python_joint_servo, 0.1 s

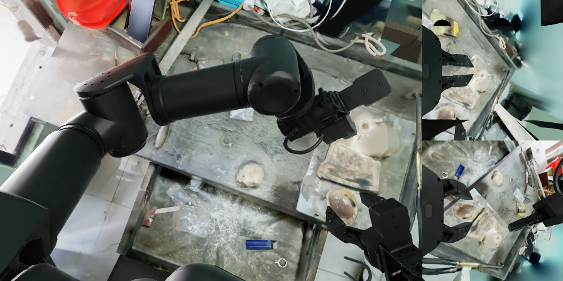R joints 25 -65 2 -145 -51 56 -4, 317 -200 64, 41 35 -84, 73 -67 8, 73. L joints -52 14 -57 -91 83 66 45, 482 -120 102, 42 -36 -83, -67 -74 -2, 21. Camera 158 56 828, 21 10 -97, 43 -90 0
right.servo_j([0.442, -1.130, 0.041, -2.528, -0.896, 0.976, -0.072])
right.gripper.move(0.073)
left.servo_j([-0.906, 0.239, -1.000, -1.588, 1.457, 1.158, 0.779])
left.gripper.move(0.021)

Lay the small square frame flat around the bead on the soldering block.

right.servo_j([0.387, -1.178, 0.077, -2.559, -0.893, 1.026, -0.039])
right.gripper.move(0.068)
left.servo_j([-0.838, 0.313, -0.955, -1.698, 1.520, 1.151, 0.887])
left.gripper.move(0.023)
